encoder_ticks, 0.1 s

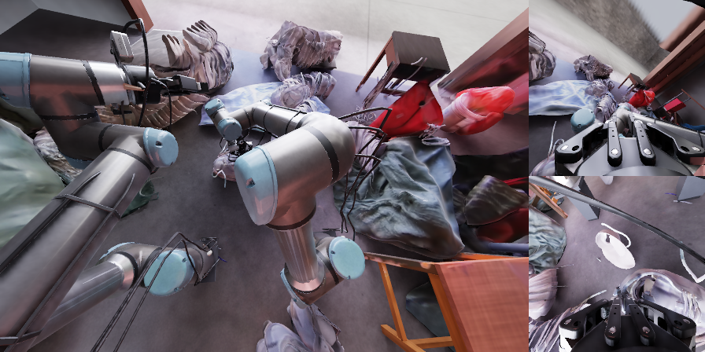R joints 115 -52 88 -103 -102 24, 483 42 197, -25 -34 -90, -12 94 -33, 6. L joints 79 -104 121 -159 -129 -194, 482 142 623, 48 -74 -47, -48 -67 57, 27. Camera 84 2 953, 35 -6 -93, -7 -100 3
3358,1452,3047,879,887,2316,6,2950,867,3419,238,575,-158,27

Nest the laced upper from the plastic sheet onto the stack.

3359,1456,3048,873,886,2312,22,2950,867,3419,238,575,-158,27
